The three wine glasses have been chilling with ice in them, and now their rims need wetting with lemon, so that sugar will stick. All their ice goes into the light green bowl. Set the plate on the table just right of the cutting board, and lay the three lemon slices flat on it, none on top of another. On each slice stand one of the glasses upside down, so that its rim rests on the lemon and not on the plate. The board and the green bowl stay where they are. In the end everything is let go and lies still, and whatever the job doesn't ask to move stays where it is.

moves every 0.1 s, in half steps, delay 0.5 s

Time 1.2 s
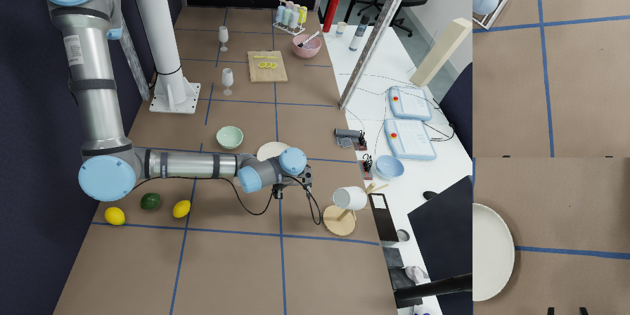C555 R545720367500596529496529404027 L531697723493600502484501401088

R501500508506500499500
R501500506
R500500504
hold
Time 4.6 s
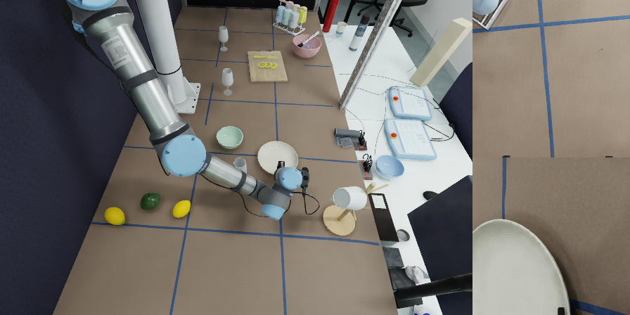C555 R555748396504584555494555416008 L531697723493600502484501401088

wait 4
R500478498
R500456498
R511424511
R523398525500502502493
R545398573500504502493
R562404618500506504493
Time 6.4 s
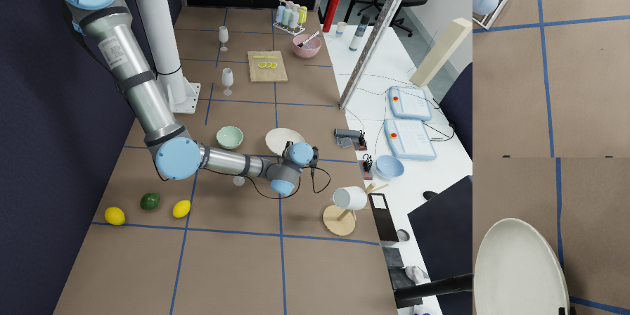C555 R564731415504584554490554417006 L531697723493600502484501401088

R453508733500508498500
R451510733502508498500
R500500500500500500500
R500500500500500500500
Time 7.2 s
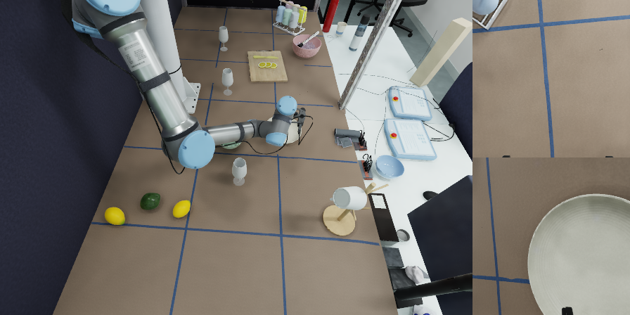C555 R560731469509584553484554417000 L531697723493600502484501401088

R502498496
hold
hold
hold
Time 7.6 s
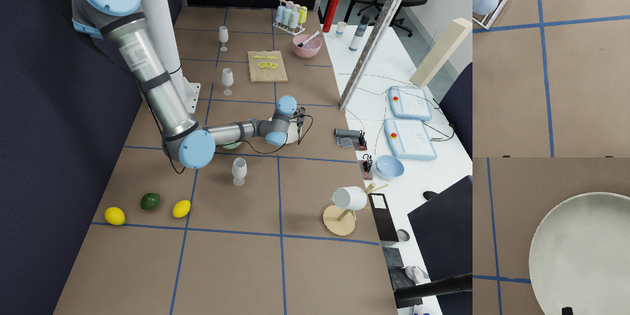C555 R560731467508584553484554417000 L531697723493600502484501401088

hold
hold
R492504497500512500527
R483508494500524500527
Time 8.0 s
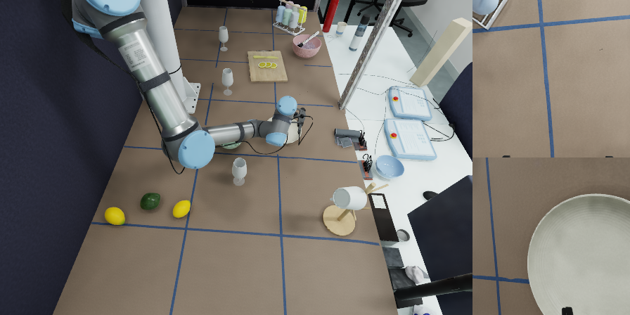C555 R561731466508584553484554417000 L531697723493600502484501401088

R464510486500548500527
R445512480500566500527
R428510470500588498515
R415508464500604498500
R415514460500614498500
R418520455500620498500
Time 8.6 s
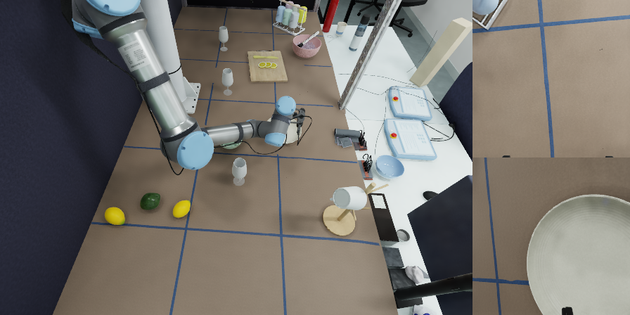C555 R560731466511584553481554418006 L531697723493600502484501401088

R441540459500612498500
R463556462500604498500
R489566475500576498500
R511572489500550498500
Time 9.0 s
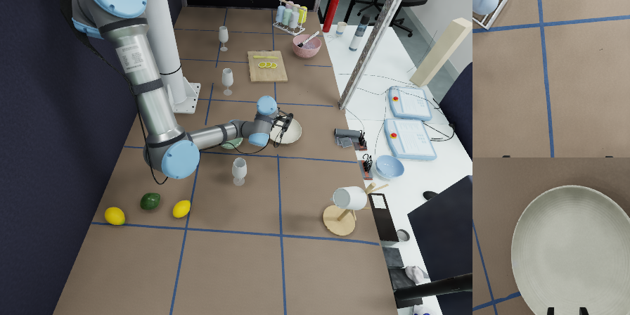C555 R553732463528584546455554429027 L531697723493600502484501401088

R520568500500528498500
R527564507500514500500
R521546508500508500500
R515530506
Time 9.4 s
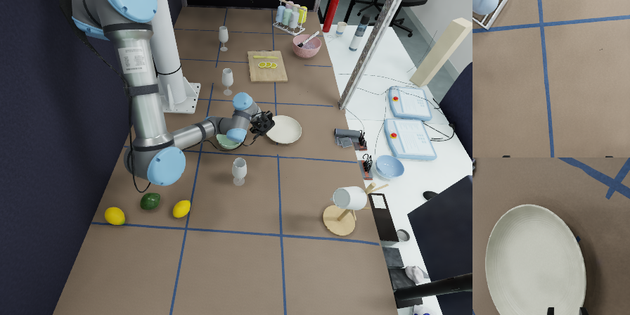C555 R545737458546584528428554457027 L531697723493600502484501401088

R509518505
R502510504
R500506504500500500473
R500502502500500500473
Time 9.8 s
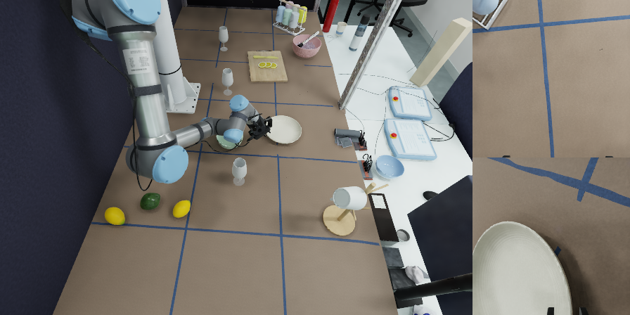C555 R547745457551584520422554469027 L531697723493600502484501401088

R500500502500500500473
R500500500
R498500500500500500485
R498498500500500500495
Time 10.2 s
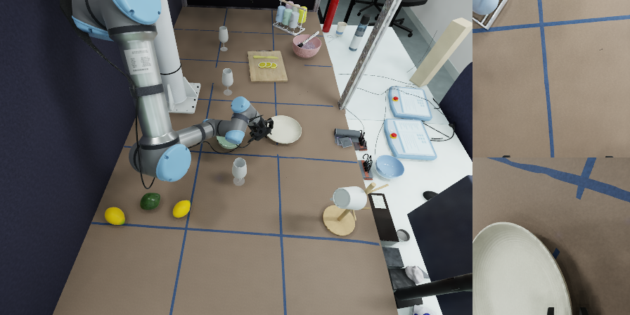C555 R549747457551584519421554470027 L531697723493600502484501401088

R500498500500500500495
R500498498500500500495
hold
hold
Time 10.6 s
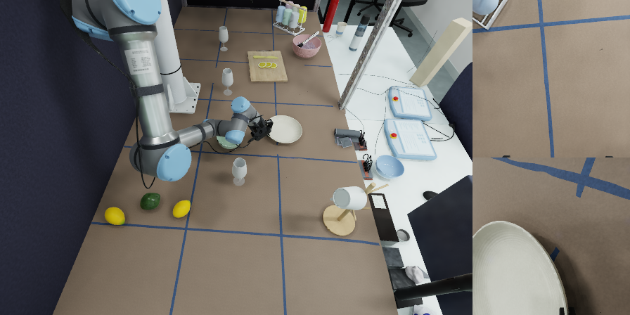C555 R549748458551584519421554470005 L531697723493600502484501401088

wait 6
R500478502
R500456502
R497428523500498500495
R495408543
R489420598500492500495
R485436645500490500495
R479456686502486500495
R476472712502484500495
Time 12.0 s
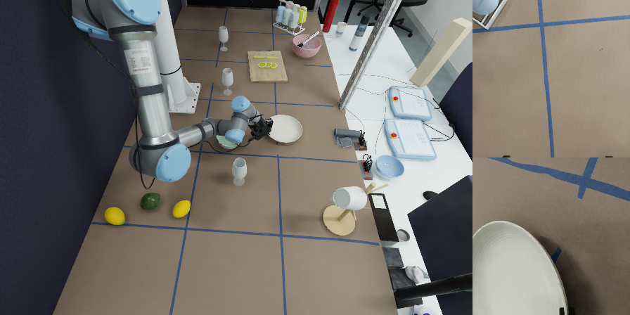C555 R549745458551584519421554470005 L531697723493600502484501401088

R474482727502484498495
R473488733500482498495
R473496735500484500495
R473500735500482500495
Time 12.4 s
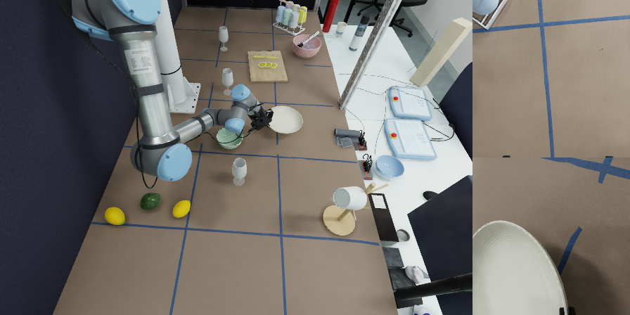C555 R548736467550584520422554468005 L531697723493600502484501401088

R475516716500484500495
R477530696500486500495
R481548643500490500495
R487562596500494500495
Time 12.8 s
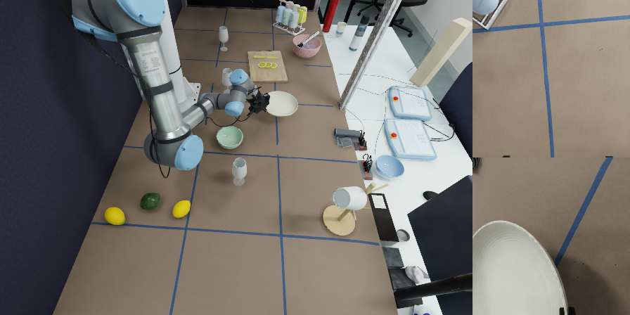C555 R545733493549584524425555463005 L531697723493600502484501401088

R491562557
R494560531
R496554517
R497550510
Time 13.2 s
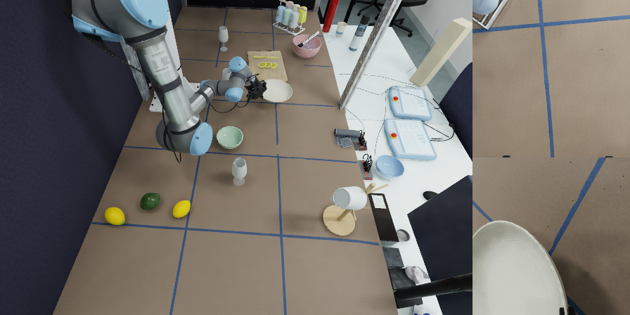C555 R542735519547584527427555458005 L531697723493600502484501401088

R499536506
R499524506
R498512504
R498506504
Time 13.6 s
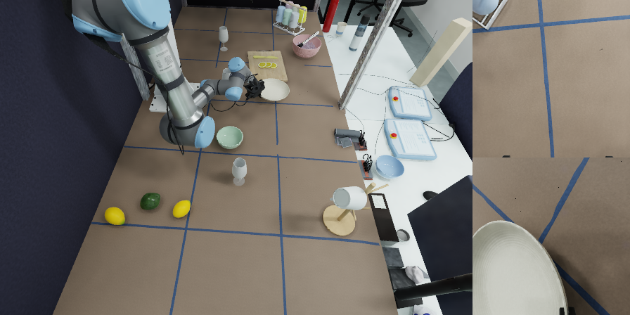C555 R541742527547584528428554457005 L531697723493600502484501401088

R496502504500500500522
R498500504500500500522
R498498502500500500522
R500498500500500500522
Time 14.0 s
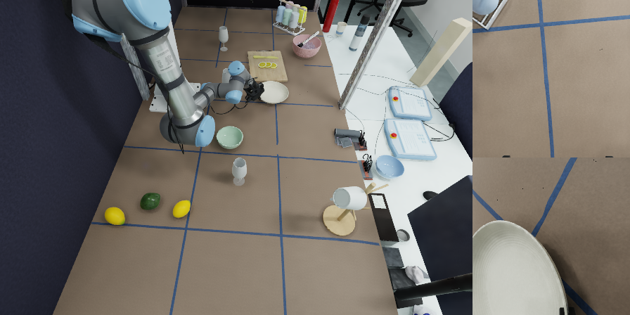C555 R541747528547584528428554457005 L531697723493600502484501401088

R500498500500500500513
hold
hold
hold
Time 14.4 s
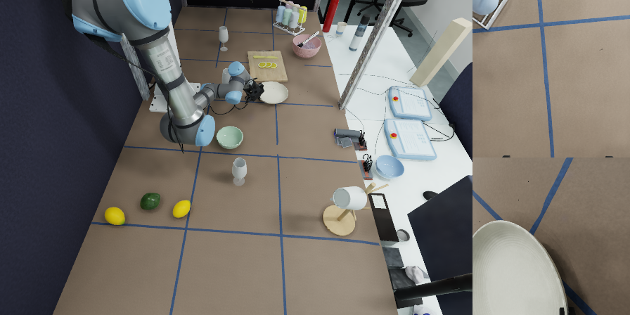C555 R541748529547584528428555457009 L531697723493600502484501401088

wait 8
R489482491
R478462484
R462436464496500496500
R447416446491500495500
R435416405478498486517
R428420367465498480517
R424430334455496473517
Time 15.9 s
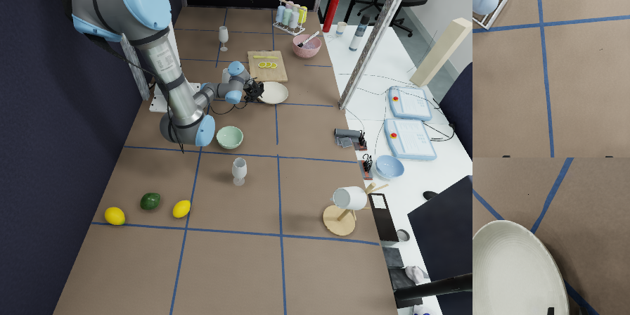C555 R541747528547584528428555457027 L531697723493600502484501401088

R421438310446496470517
R420450296442496467506
R419458288439496465500
R417466286438496465500
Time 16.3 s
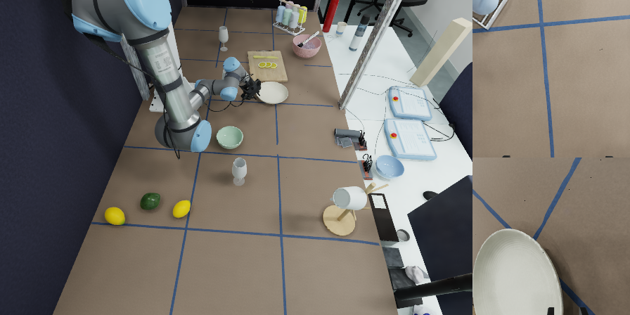C555 R535738522549584525429555455027 L531697723493600502484501401088

R416474284438494465500
R416480284438494465500
R416486284437494463500
R419492286437494463500
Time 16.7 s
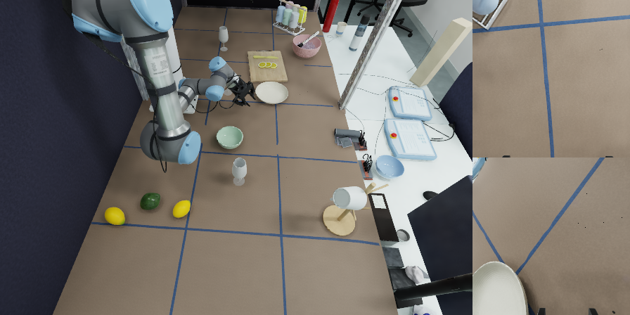C555 R526731500559581508436552443044 L531697723493600502484501401088

R419496286437494463500
R419498288437494463500
R419500288437494463500
R419500288437494463500
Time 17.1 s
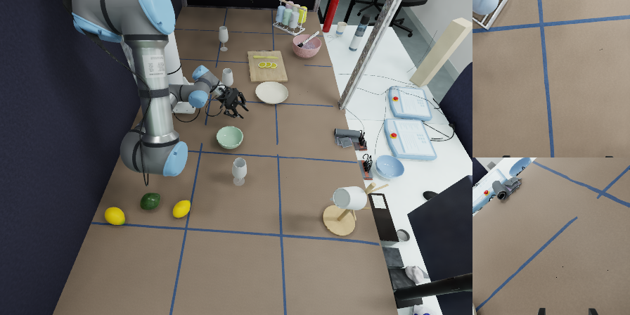C555 R516729473570571489444544429044 L531697723493600502484501401088

R419500288437494463500
R419498290439492465500
R421498292439492465500
R448514313448492470500
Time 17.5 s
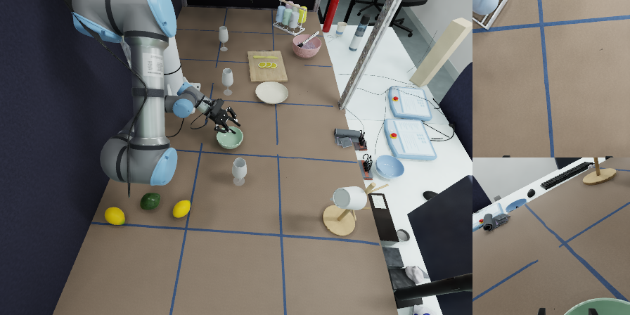C555 R506729446580554473451531418044 L531697723493600502484501401088

R473532334455494473500
R500544379470494481500
R521554417480496488500
R522544451489498493500
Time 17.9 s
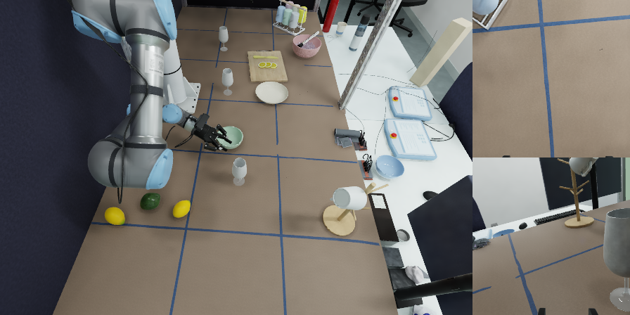C555 R496729420587533462456515412044 L531697723493600502484501401088

R519532474496500496500
R511520491
R506510497
R502506502
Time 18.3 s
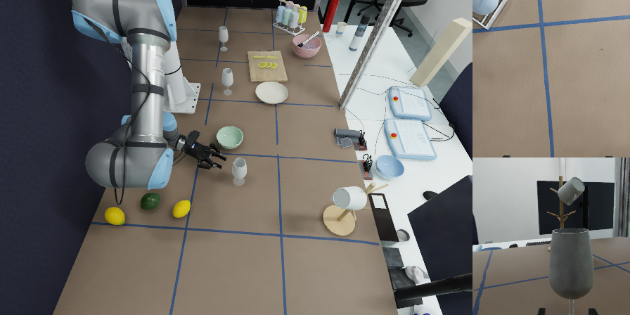C555 R492732400590515460459503409044 L531697723493600502484501401088

R500502504
R500502504
hold
hold
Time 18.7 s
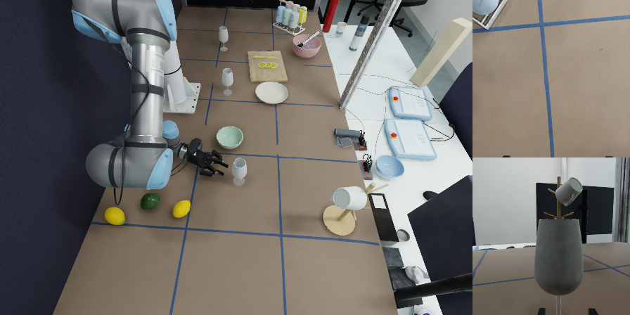C555 R494737395591512459459500409044 L531697723493600502484501401088

hold
hold
hold
L501506478
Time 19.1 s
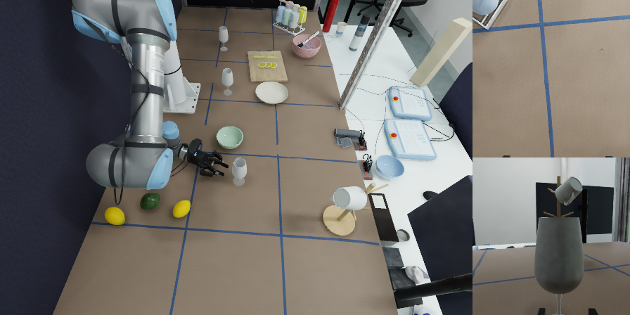C555 R494737395591512459459500409044 L531697723493600502484501401088

L503512455
L506524413500496498486
L509532374500494498486
L511542338500494496486
L512550311500492496490
L514554293500492496500
L515556285500492496500
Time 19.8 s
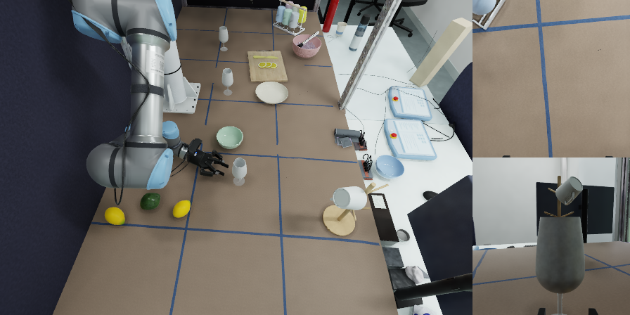C555 R494737395591512460459501409044 L531697721493600502484501401088

L514558279500492496500
L514558277500492496500
L512558275497492494500
L512558275497492494500
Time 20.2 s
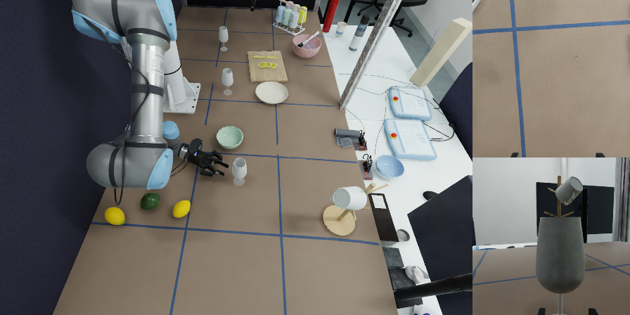C555 R494737395591512460459501409044 L532702704494600502487501401074

L512558275497492494500
L514558275500492496500
L514560277500490496500
L514560277500490496500
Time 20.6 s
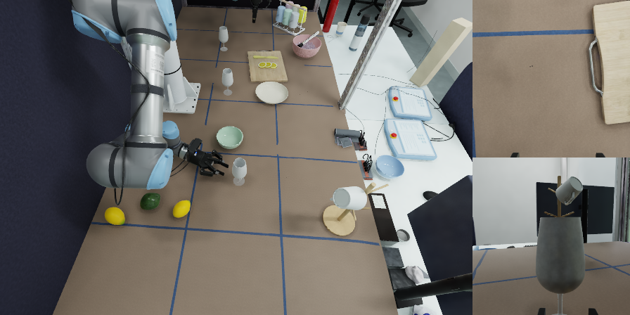C555 R494737395591512460459501409044 L535709678495600502491501400074

L511558287500490496500
L511554299500492496500
L509544332500494496500
L506536362
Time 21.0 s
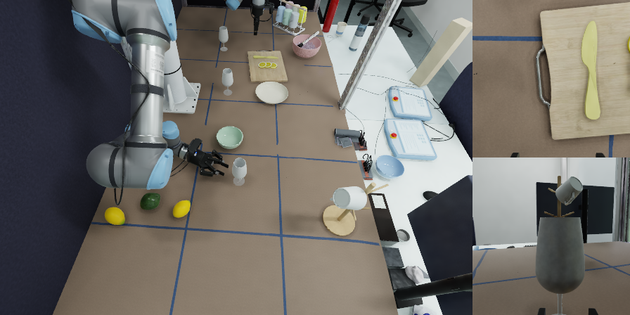C555 R494737395591512460459500409044 L536716651498600501494501400074

L505524407
L503516443
L502508470
L500506486
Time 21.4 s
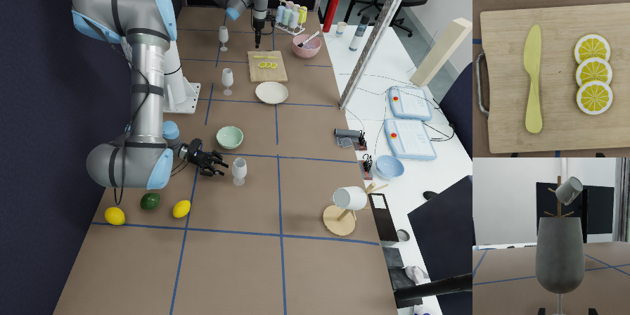C555 R494737395591512460459501409044 L538723625499600501498500400074

L499502494
hold
hold
hold
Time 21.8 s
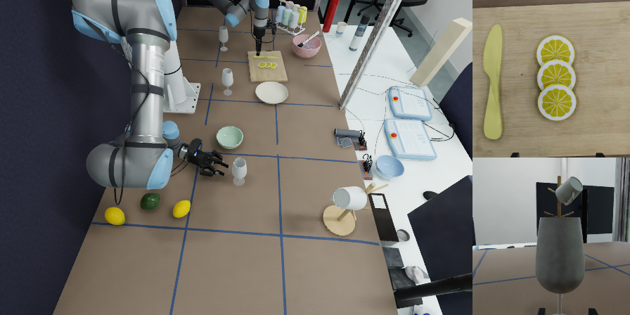C555 R494737395591512460459501409044 L539726612500600500499500400074

hold
hold
L512516501
L523532503
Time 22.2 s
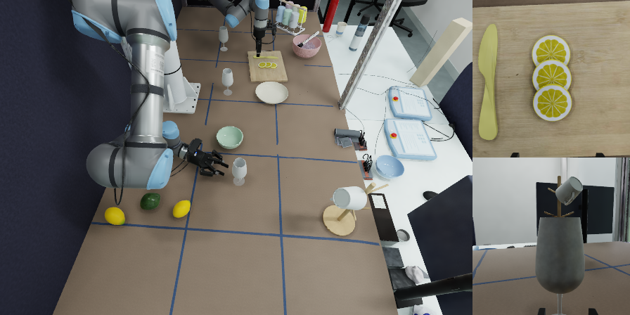C555 R494737395591512460459501409044 L539727611500600500499500400074

L541564505
L557588505
L557598505
L553600506
L539586504
L525570503
L514556502
L506546501
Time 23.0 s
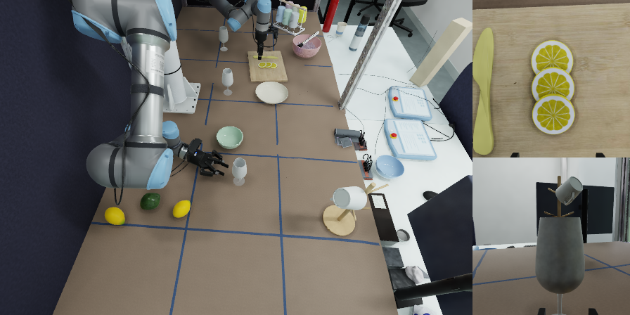C555 R494737395591512460459501409044 L543733611500600501499501400074

L504532500
L502522500
L500512500
L500506500
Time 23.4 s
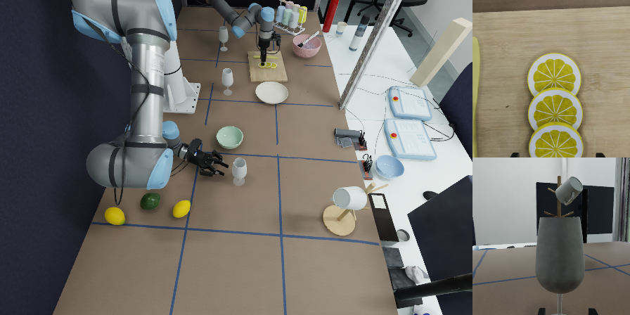C555 R494737395591512460459501409044 L548744612500600501499501400074

L500502500500498500460
L500502500500498500460
L500500500500498500460
hold
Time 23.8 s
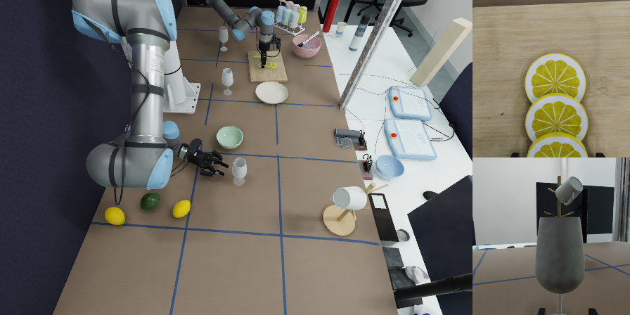C555 R494737395591512460459500409044 L549749612500600501499501400074

L500500498500500500460
L500500500500500500460
L500500500500500500460
L500500500500500500460
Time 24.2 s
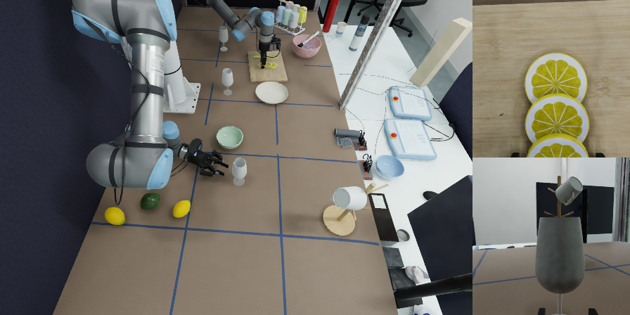C555 R494737395591512460459500409044 L548749612500600501500501400067

hold
hold
hold
hold
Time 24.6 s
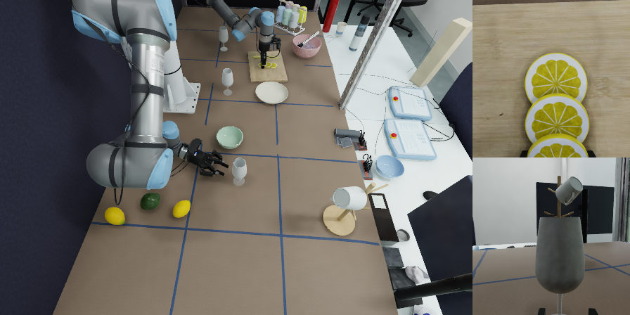C555 R494737395591512460459500409044 L549749612500600501500501400058

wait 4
L500478500
L500456500
L503432477500514500490
L507416459500528500490
L512424416500554500490
L518434377498574500490
L522448344498592500490
L524460324500604500490
L524468312500612500490
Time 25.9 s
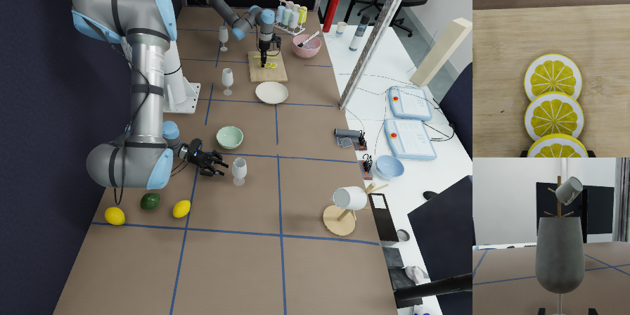C555 R494737395591512460459500409044 L548745611500600501498501400058

L524472308500616500490
L524474308500616500490
L522476312500614500490
L520478330500602500490
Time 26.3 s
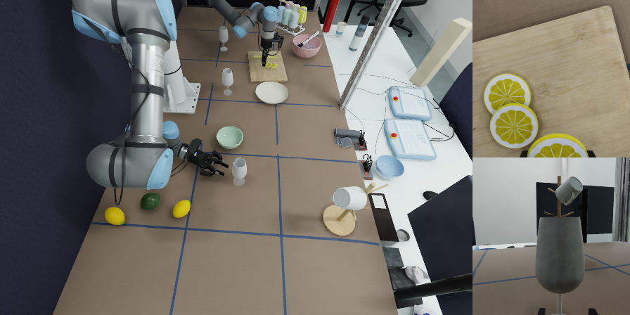C555 R494737395591512460459501409044 L550737598500600500471500404058

L519480349500592500490
L514484380500572500490
L511486404500558500490
L507490437500538500490
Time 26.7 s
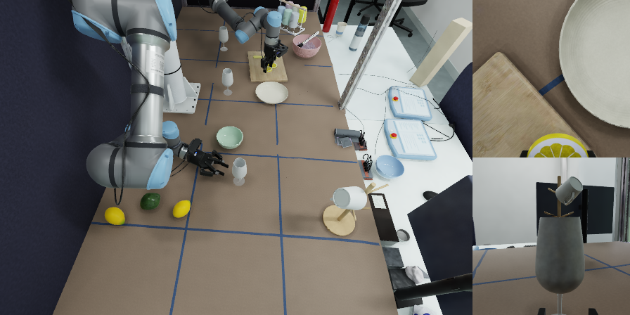C555 R494737395591512460459501409044 L554734576500600500430500428058

L506494461500522500490
L504496479500512500490
L501498490
L500500496
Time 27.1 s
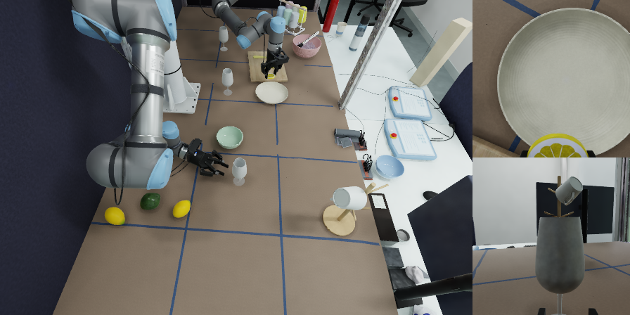C555 R494737395591512460459501409044 L556731557500600500408500460058

hold
hold
hold
hold
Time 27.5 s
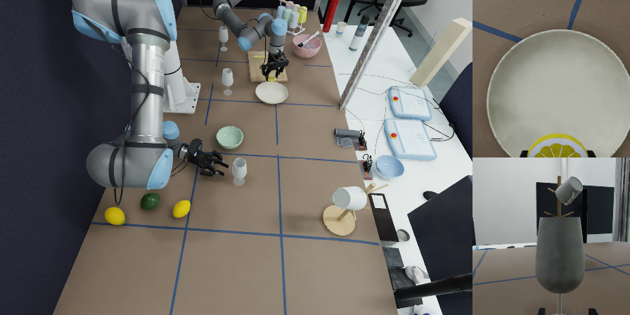C555 R494737395591512460459501409044 L557731551500600500404500472058

L506510479
L509522459
L519542421
L525562388
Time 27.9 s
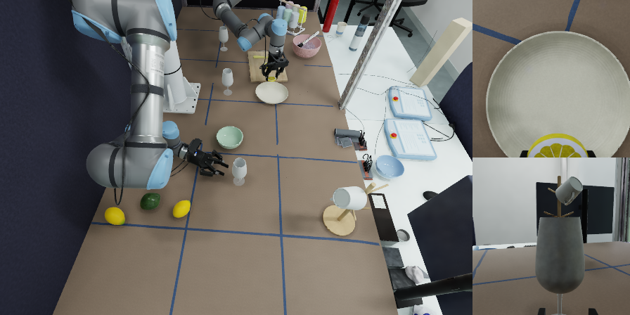C555 R494737395591512460459501409044 L557731551500600500404500473058

L526576380
L526586382
L518580413
L511572442
L506558467
L502548484
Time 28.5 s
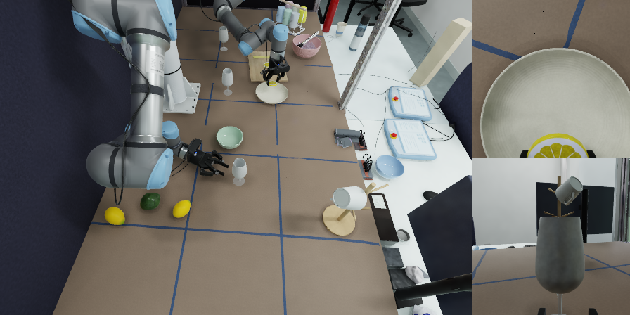C555 R494737395591512460459501409044 L558735543500600500404500473058

L501532492
L500520496
L500510498
L500504498
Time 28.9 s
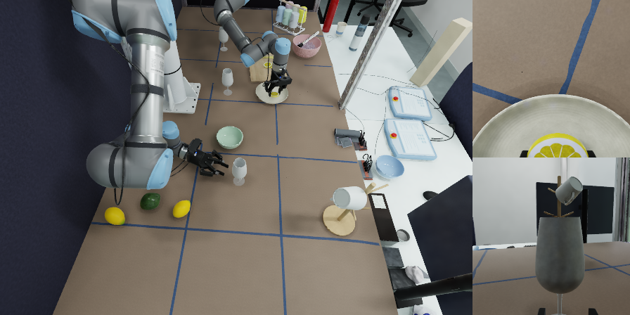C555 R494737395591512460459501409044 L561745531500600500404500473058

L500502500500500500514
L500500500500500500509
L502500500500500500509
L502500500500500500509
